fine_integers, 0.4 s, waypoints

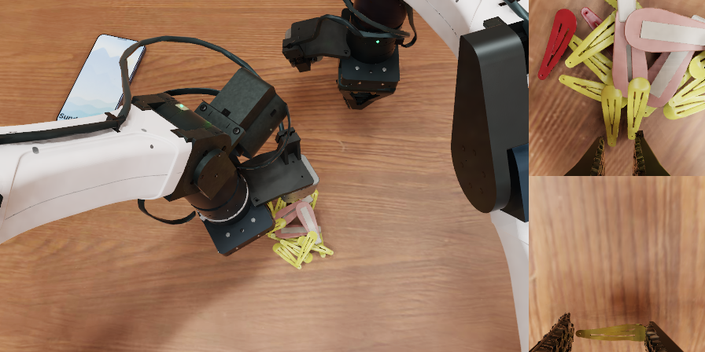R 446 -77 43, 1 7 -100, 100 1 1, 44. L 256 52 24, 10 -16 -98, -86 -51 -1, 16. Camera -6 -24 699, 44 8 -90, 7 -100 -6
44565,-7720,4254,-21740,-22065,-875,4384,25577,5217,2371,26493,-15008,2595,1617

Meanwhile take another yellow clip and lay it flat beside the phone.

44564,-7720,4256,-21740,-22065,-875,3334,26307,5423,2220,26627,-14770,2563,1526
